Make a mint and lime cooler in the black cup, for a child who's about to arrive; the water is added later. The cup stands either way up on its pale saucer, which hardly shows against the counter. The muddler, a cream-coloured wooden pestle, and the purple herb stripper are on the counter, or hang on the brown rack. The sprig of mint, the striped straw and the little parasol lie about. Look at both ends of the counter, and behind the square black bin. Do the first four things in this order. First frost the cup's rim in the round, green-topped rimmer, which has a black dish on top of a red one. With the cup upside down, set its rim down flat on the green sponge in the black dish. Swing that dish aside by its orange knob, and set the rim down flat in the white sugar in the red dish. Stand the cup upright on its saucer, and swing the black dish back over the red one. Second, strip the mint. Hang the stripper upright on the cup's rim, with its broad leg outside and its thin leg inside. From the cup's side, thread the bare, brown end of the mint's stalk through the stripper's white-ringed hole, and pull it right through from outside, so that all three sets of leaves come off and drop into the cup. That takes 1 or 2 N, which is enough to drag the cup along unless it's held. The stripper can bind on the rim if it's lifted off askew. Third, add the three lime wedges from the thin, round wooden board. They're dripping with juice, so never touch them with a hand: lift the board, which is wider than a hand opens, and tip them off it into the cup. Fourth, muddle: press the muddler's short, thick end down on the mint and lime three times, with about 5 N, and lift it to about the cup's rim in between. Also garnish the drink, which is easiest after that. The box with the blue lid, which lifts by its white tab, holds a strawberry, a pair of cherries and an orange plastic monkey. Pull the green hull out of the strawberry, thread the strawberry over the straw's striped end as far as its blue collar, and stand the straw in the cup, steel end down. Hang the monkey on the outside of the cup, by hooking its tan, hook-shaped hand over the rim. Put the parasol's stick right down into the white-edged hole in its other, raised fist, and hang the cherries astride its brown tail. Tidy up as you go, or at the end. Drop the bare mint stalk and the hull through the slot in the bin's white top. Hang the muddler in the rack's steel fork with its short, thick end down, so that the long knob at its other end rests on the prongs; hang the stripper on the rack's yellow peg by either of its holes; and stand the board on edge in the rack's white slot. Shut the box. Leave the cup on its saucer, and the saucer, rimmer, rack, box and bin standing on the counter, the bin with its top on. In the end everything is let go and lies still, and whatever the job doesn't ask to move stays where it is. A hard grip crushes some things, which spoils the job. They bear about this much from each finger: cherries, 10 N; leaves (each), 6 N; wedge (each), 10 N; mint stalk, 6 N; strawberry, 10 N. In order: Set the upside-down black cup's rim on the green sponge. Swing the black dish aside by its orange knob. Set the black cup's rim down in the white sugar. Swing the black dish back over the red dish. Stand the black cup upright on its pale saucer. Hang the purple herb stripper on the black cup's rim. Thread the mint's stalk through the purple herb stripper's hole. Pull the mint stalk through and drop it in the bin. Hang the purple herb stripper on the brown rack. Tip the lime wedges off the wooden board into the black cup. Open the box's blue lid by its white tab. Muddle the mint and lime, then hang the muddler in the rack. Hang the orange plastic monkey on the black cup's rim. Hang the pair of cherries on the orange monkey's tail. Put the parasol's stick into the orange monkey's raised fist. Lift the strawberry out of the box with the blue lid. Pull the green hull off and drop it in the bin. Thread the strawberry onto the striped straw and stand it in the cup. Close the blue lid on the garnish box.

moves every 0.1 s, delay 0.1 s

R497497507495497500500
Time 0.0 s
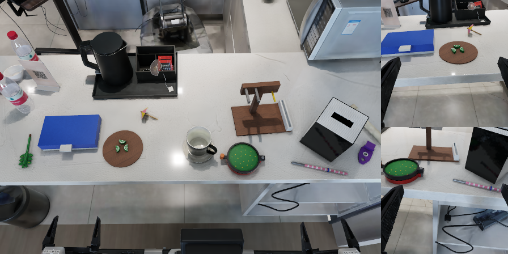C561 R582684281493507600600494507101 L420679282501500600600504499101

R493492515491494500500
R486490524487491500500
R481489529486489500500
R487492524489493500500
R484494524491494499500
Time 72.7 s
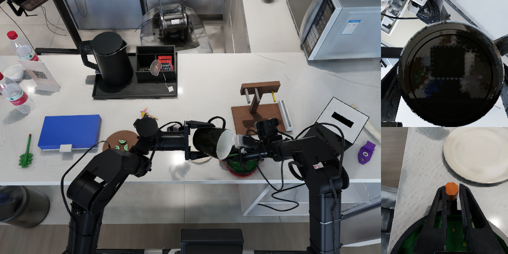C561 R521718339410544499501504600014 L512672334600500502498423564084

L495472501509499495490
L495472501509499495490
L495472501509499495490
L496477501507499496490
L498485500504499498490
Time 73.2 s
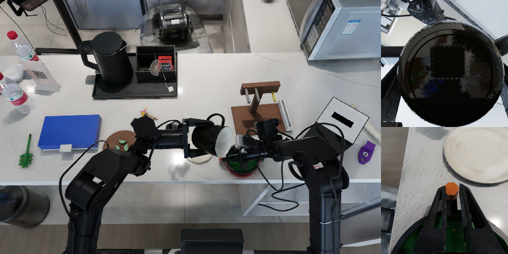C561 R521718339410544499501505600015 L511668335600496503495420560084

L499493500
L499498500
hold
hold
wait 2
R500500500500500500540
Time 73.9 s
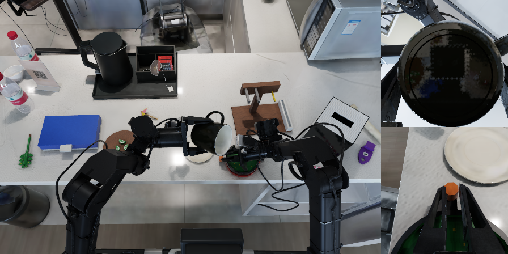C561 R521718339410544499501505600015 L510665335600495503494419558084

R500500500500500500540
R499496502502499501540
R499496502502499501540
R499496502501500501540
R499497502501500501524
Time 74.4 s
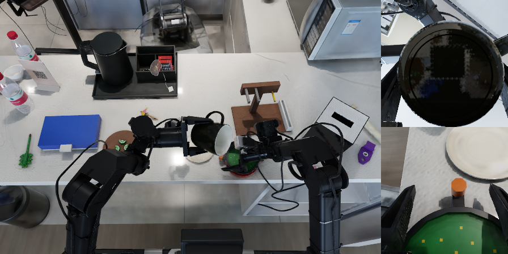C561 R521719338411545498501507600085 L510665335600495503494419558084

R499497502501500501509
R499497502
R500498501
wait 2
R505496500
R510493500501500500500
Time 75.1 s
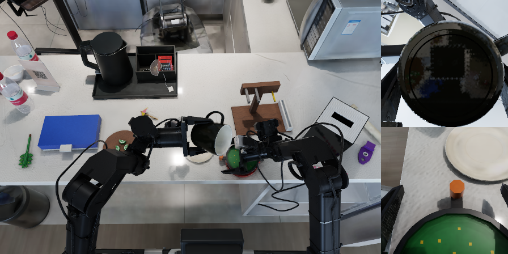C561 R521719339410544498501506600101 L510665335600495503494419558084

R520486501
R527481502500503499500
R517471500498510498500
R504464497497516498500
R497474494500509499500
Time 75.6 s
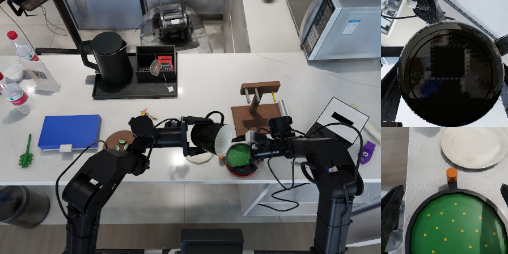C561 R529712339411546503508508599101 L510665335600495503494419558084

R492477490501508500500
R489477490497514501500
R490479489500508502500
R489476489501508503500
R487477488496514504500
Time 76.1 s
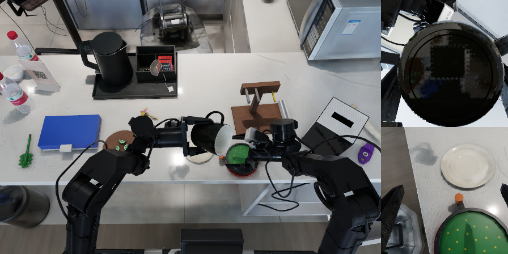C561 R525698336413545522530511595101 L510665335600495503494419558084

R482470483498514507500
R482468484501513509500
R485474485500513510500
R486476485499512511500
R488477486499511511500
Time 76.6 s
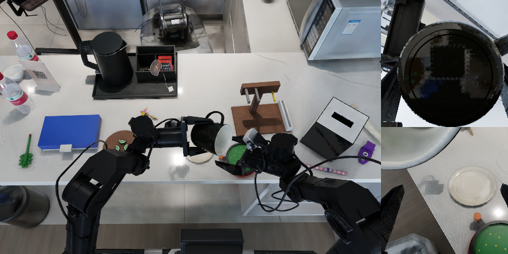C561 R518684332417534544553522582101 L510665335600495503494419558084

R489477487499511512500
R491479489499511513500
R493480489499510513500
R496482490499510513500
R497484491499509512500
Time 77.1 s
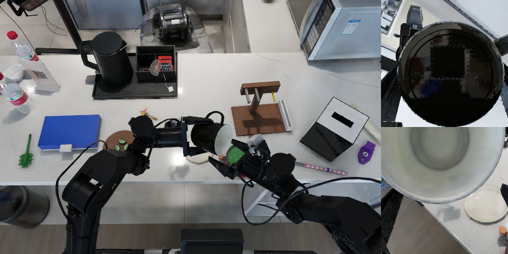C561 R514673328423517562563538568101 L510665335600495503494419558084

R498491493499505507500
R499493494499504506500
R501491496499506508500
R501491495500505508500
R501495495500504505500
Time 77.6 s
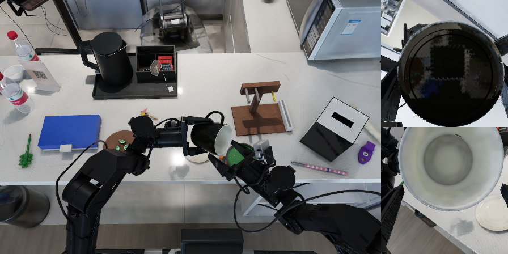C561 R514667326429507570564548560101 L510665335600495503494419558084

R501496496499504505500
R502495496499504506500
R502494496499505506500
R502495497499504505500
R500497497500501503500
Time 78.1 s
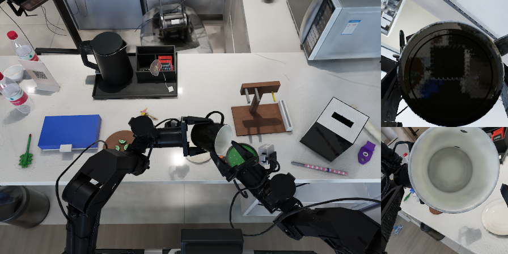C561 R515664325435500576564556554101 L510665335600495503494419558084

hold
R500502499
R500502499
R500502499
hold
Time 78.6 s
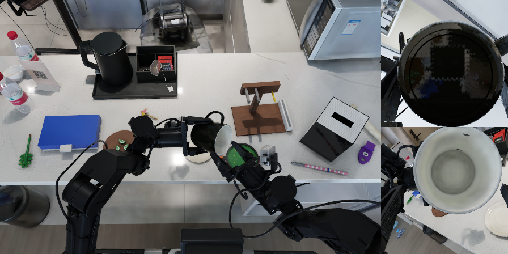C561 R515663325436498577562557553101 L510665335600495503494419558084

hold
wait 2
R494503508499501499500
R489504514498502498500
R487506515497502498500
R489504511498501498500
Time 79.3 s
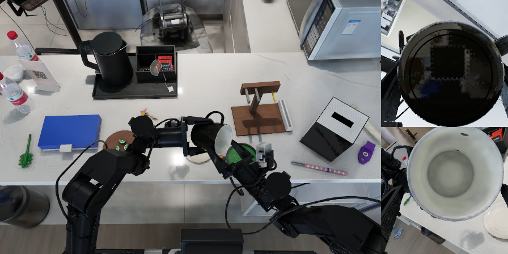C561 R513664328438500578564557551101 L510665335600495503494419558084

R491502509
R493501509
R494501508
R495502508
R496501508
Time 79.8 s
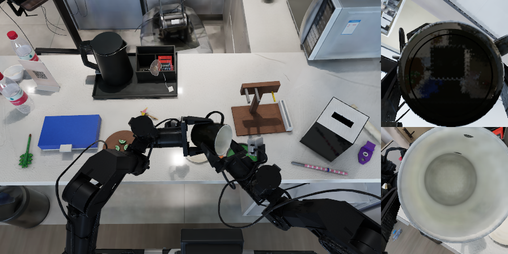C561 R509665331438502578565557550101 L510665335600495503494419558084

R496501508
R497501508
R499501506
R500501504
R501501502
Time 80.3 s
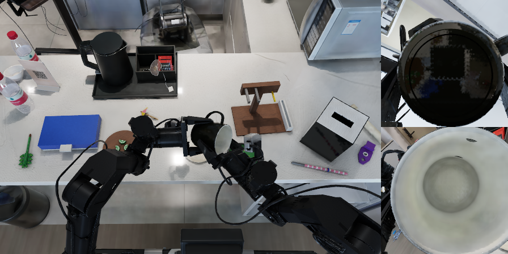C561 R508665334438502578565557550101 L510665335600495503494419558084

R501501502
R501501502
R501501502
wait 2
R500500501499500500460
R500500500499500500460
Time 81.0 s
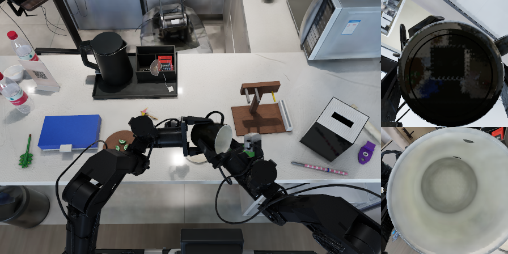C561 R508665334438503579565557549094 L510665335600495503494419558084

R500499500500500500460
R500499500500500500460
R500500500500500500460
hold
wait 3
L501500500500500500518
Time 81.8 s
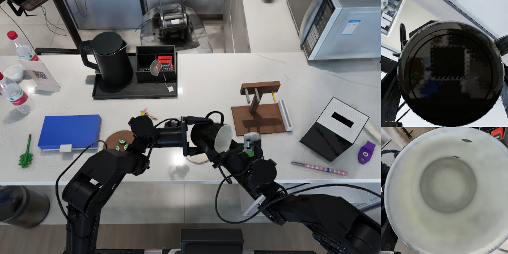C561 R508666334438503579565557549087 L510665335600495503494419558084

L501500500500500500518
L500500500500501500515
R500495499
R500495499 L501502500
R500496500 L500503500
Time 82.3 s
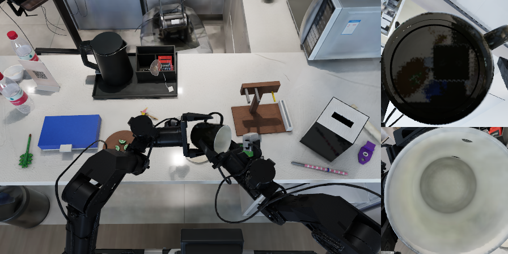C561 R508667334438505578566557549087 L510664335600495503494418557101

R500496500 L500503500
R500496499 L500503500
R500496500 L500502500
R500497500 L494501500
R500497500 L488500499
R494508509497501496490 L479500500
R488518519494502491490 L474499499
R483526524491502487490 L467496497502498500500
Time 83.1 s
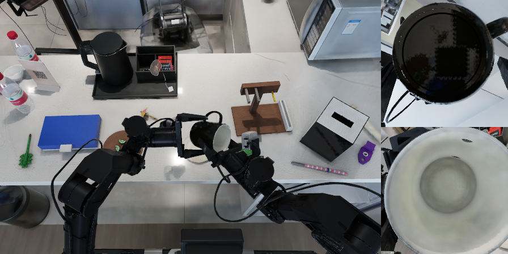C561 R506668336439508579568556547087 L505665334600495502495419558101

R483530524490502486490 L464493494503498500500
R488520517493502491490 L472493495503499500500
R490519515494501491490 L473490492504499501500
R490522516492501489490 L470490487504499501500
R492520514493501490490 L474489489504498501500
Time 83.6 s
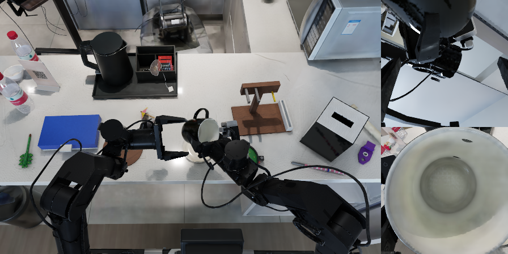C561 R501678344444528578578549539087 L493663332600496502495416555101

R493522514493501489490 L478490489504498501500
R493525515491502487490 L478491486503499501500
R494528515490502485490 L485494491
R495529513489501484490 L494496496
R498527510489500485490 L499498498
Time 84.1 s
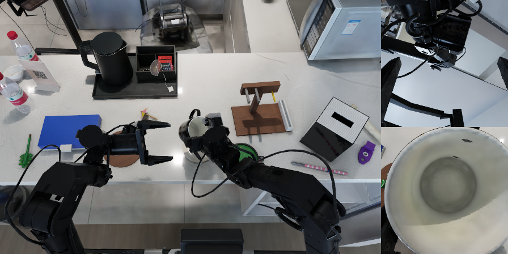C561 R497691351455553572589534531087 L482659326600497504496414551101

R500525508490500485490
R504524505490501485490
R505522503490500485490
R504515502493500490490
R505512501494500492490
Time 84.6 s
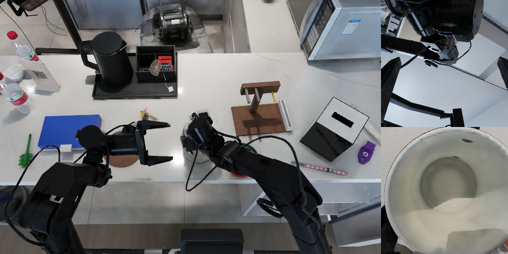C561 R497702353470573562595516527087 L482659326600497504496414551101

R507512499494500491490
R508512499494500491490
R506511499495500493490
R506509498495500494490
R507508498495500494490
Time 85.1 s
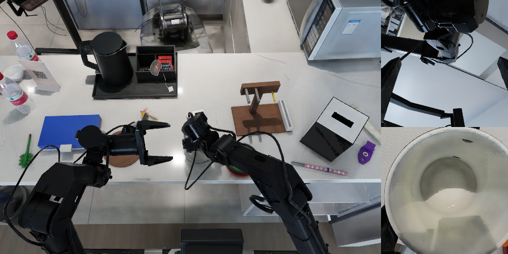C561 R499706353479581555596507527087 L482659326600497504496414551101

R507508497495500493490
R508509497496500493490
R506508498497500495490
R504506498497500497490
R503503499
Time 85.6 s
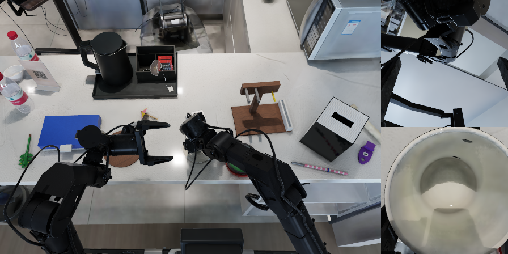C561 R501708352485585551596501527087 L482659326600497504496414550101

R503503499
R504503499
R504504498
R503503499
R502502499
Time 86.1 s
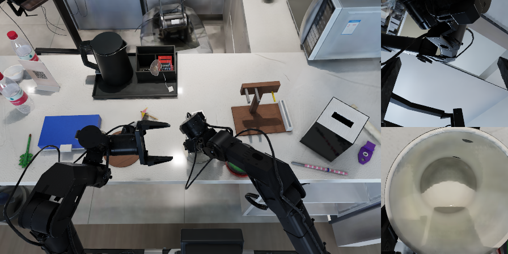C561 R501709352485585550596501527087 L482659326600497504496414550101

hold
hold
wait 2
R500505500501501499490
R500509499
R499512498
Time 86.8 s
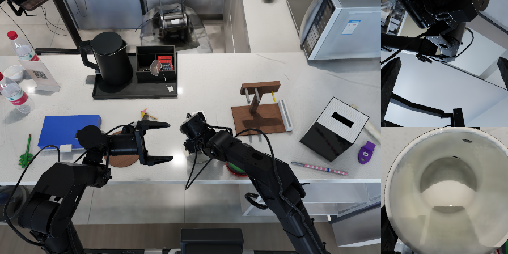C561 R502710352487585550597499526087 L482659326600497504496414550101

R499511498
R498509498501500500490
R498509499
R498509497
R499508496
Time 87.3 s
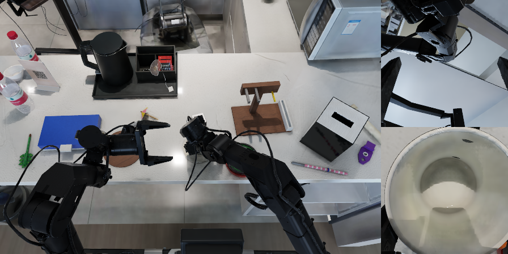C561 R502713352487585552597499526087 L482659326600497504496414550101

R499508496
R499507496
R499507496
R499507496
R500508496
R499506496
R500505497
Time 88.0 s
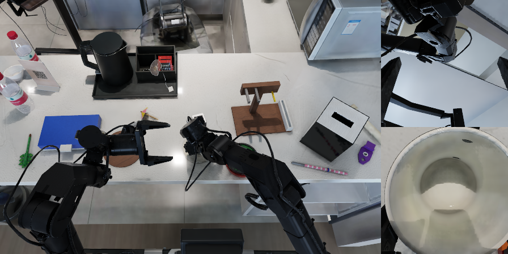C561 R502713353487584553597499525087 L482659326600497504496414550101

R500505497
R500505497
R500504498
R500504498
R500504498
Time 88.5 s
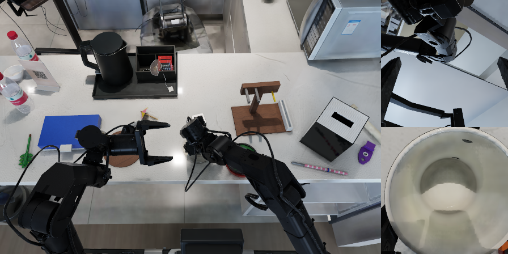C561 R501713352486584553597499526087 L482659326600497504496414550101

R500504498
R500503498
R501503499
R501503499
R501503499
R501503499
R501503499
R501502499
R501502499
R501502499
R501502499
R501502499
R500502499
R501502499
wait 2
R500502499500500499515 L493509507503496502460
R500502499500500499515 L485518515506492504460
R501501500500500499512 L478522519505489505460
R498486507504501502500 L474523519506488506460
R498484508505501503500 L479518514504490505467
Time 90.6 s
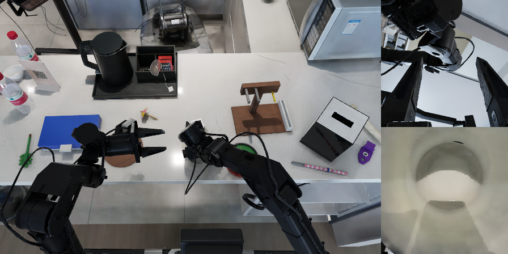C561 R502719350489587549596497527101 L476665331599502514496408540046

R499482504504501502500 L478516513504490505484
R501480499503500502500 L475518514508490507500
R501486496 L478515512505491506500
R503481491 L477514511504491506500
R504476485 L472516512507490508500
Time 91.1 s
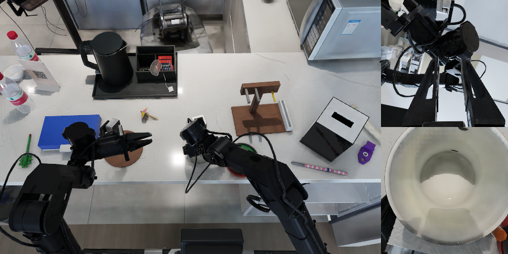C561 R502712350487584552597499526101 L466673337595509529500405530022

R502478487 L476513510505492506500
R508474490500500500500 L479512509503493506500
R516473489 L477513510505492508500
R519470489499500500500 L474513511505492508500
R525468494500501501500 L474511510505492508500
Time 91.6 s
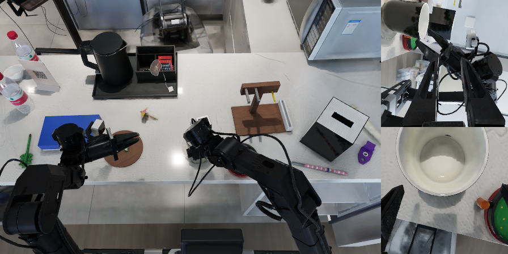C561 R505703344488585551596498527101 L455681341589517542509402520022

R531473498500502501500 L473512509505492508500
R534476500499503500500 L473512508505493508500
R535479501499504500500 L472512508505493509500
R535480503500505501500 L472512508504493509500
R536481503501505501500 L472511507504493509500
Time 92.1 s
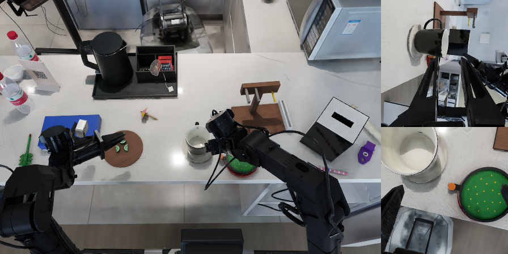C561 R520689342488586550597500523101 L441686346579525556524403510022

R523488502500503500500 L482507505502495505500
R523490503500504500500 L482507504502496506500
R529490504500505501500 L477510505504495509500
R538486505501507501500 L471511506503494510500
R525489503501505500500 L481508504501496506500
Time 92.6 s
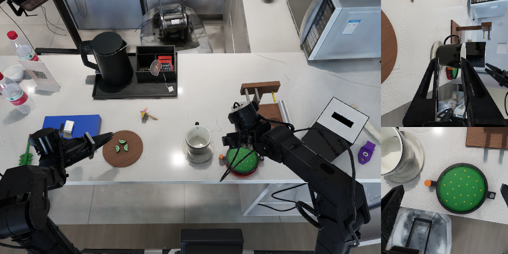C561 R532684344490586550599501517101 L431690347571531563536407505022

R524491503500505500500 L481507504501496505500
R530492504500505500500 L475509504503496509500
R539490506501508501500 L469511504503494511500
R525491503501505501500 L481507503501496506500
R525493502501505500500 L481507502501497506500
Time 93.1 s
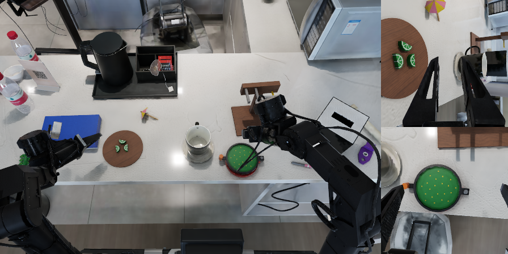C561 R548679346495585552600502506101 L419694349561538570550414503022

R531494502501506500500 L475509502503496510500
R540493504501509500500 L468510502502494511500
R526493503501506501500 L481507501501497506500
R525495502501505501500 L480507502501497506500
R531495502501506500500 L474509501501497510500
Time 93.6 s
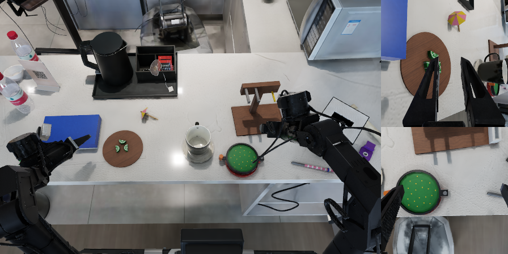C561 R561677347499585553600503497101 L409697350551543574562422502022

R540493503502509500500 L468510501501496511500
R525495501501506500500 L480507501500497506500
R525496500501506500500 L479507500500497507500
R531497500501507500500 L474509499500497510500
R541496500502509500500 L467510499500496511500
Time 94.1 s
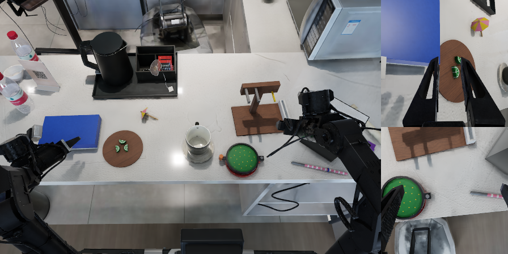C561 R575676347504585553599504486101 L397701350541549577574433503022

R526496501501506500500 L479507500500497507500
R526497500501506500500 L479507499500497507500
R531497499502507500500 L473509498500498510500
R541498498501510500500 L466510497499497511500
R526498499501506500500 L479508498499497506500
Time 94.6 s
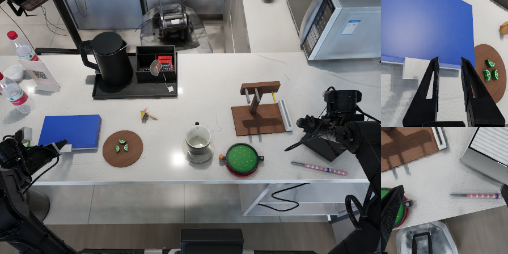C561 R590675347510584553597504474101 L385704349529554579585447505022

R525499498501506500500 L479507498499498507500
R531500497501507500500 L473509497499499511500
R541500496502509499500 L466510496498497512500
R526499498501506499500 L479508497498497506500
R524501496501506499500 L479508496498498506500
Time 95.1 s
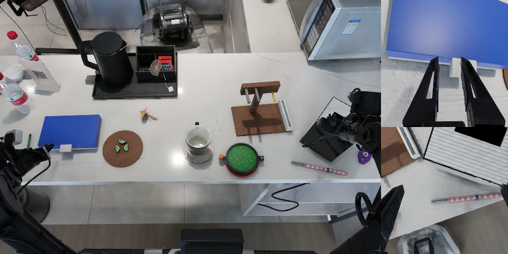C561 R604675346516583553593505463101 L373707347517559579592462508022

R530503496501507500500 L472509495498499510500
R540505494500509500500 L466511494498498511500
R527502496500506499500 L478508496498498506500
R525504496500506499500 L478509495497498506500
R531505495501506499500 L472510493497499510500
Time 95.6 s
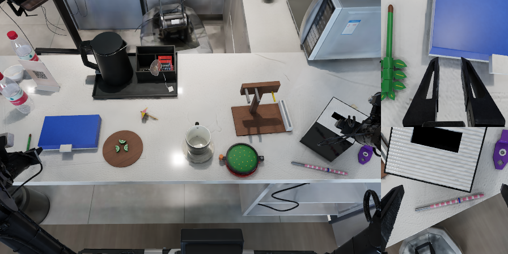C561 R617676344522583551589505454101 L361710345507562578597477510022

R539508492501508500500 L466511492497498512500
R525506494500506500500 L479509495497498506500
R524507494499505499500 L482508495497499505500
R529509493500506499500 L478508494497500508500
R538513491500508500500 L473509492497498508500
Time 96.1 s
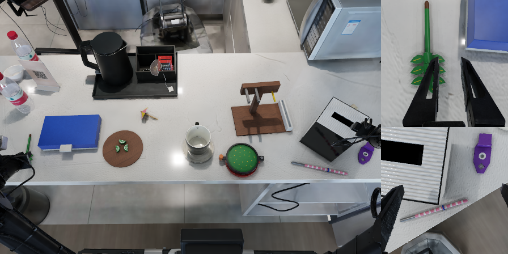C561 R630679341528582550584505446101 L350714342496566575599493511022

R524509494499505500500 L483507495498498504500
R523511494499504500500 L493504498
R527515494499505499500 L498502500
R535519491499507499500
R521515494499504500500
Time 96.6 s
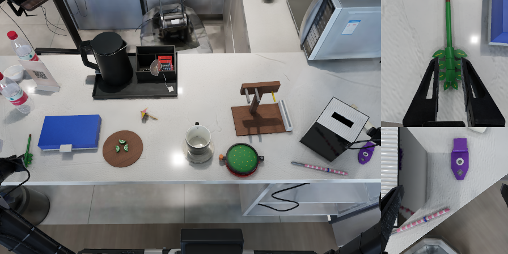C561 R644685338532583546579504438101 L344715340491567574599499513022

R518518496498502500500
R519524499498501500500
R524531498498503501500
R515537501496500502500
R506535506496498501500
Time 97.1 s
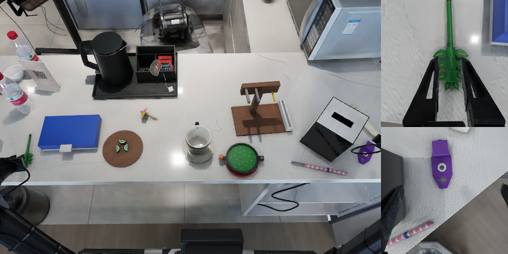C561 R653694337534584543576503435101 L344716340491567574599499513022

R501530508497497501500
R500524507498497501500
R498519506498497500500
R496515506
R495512506499498500500
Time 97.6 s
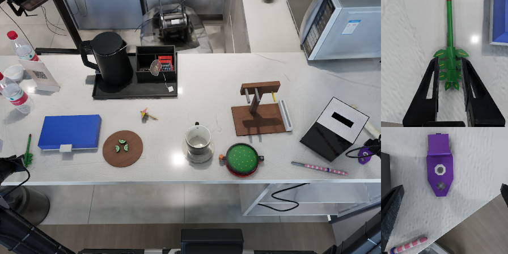C561 R654708340530586540579501438101 L344716340491567574599499513022

R496509504499498500500
R497508503
R497507504499498500500
R497507504
R497507504499498500500
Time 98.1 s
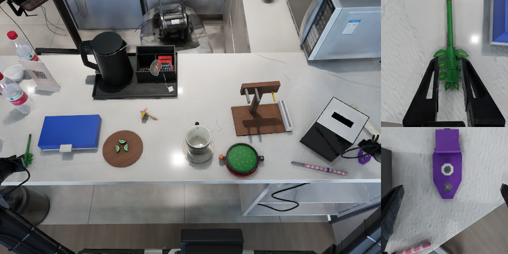C561 R652712342529587540580501440101 L344716340491567574599499513022

R498505503
R499503502
hold
hold
hold
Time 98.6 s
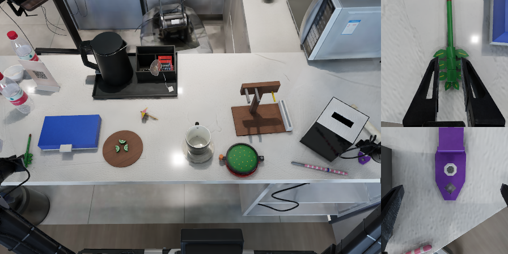C561 R652714342528587540581501441101 L344716340491567574599499513022

R504509507500500500460 L500507510
R507517510500500500460 L501513517
R508520510500501500471 L503516519500499500500
R506515508500501499490 L504515516
R505510507 L503511513
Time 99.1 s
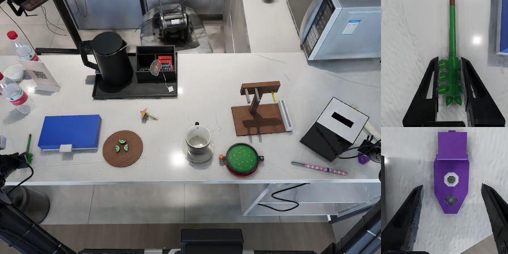C561 R653719345528588539581501441060 L343719344489567573599500515022

R504508507 L501510510
R504508505 L501508509
R504507504 L502507508
R503506504 L502506508
R503505504 L502506508
